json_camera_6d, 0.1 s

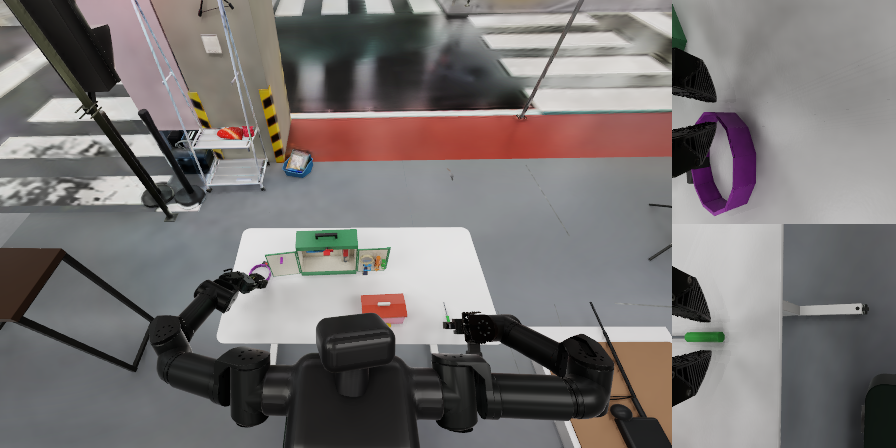R 478 417 1227, 2 29 96, -100 2 2, 28. L -329 258 1374, 43 8 90, -77 -49 41, 20. Camera 1263, -2 -62 -79
{"right": {"position": [0.478, 0.417, 1.227], "rotation": [0.010, 0.955, -0.295, -1.000, 0.017, 0.019], "gripper": 0.028}, "left": {"position": [-0.329, 0.258, 1.374], "rotation": [-0.474, 0.867, 0.154, -0.768, -0.493, 0.408], "gripper": 0.020}}

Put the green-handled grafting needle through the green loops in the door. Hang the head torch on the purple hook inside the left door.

{"right": {"position": [0.478, 0.419, 1.233], "rotation": [0.010, 0.955, -0.295, -1.000, 0.017, 0.020], "gripper": 0.027}, "left": {"position": [-0.328, 0.258, 1.380], "rotation": [-0.475, 0.866, 0.153, -0.770, -0.494, 0.405], "gripper": 0.020}}
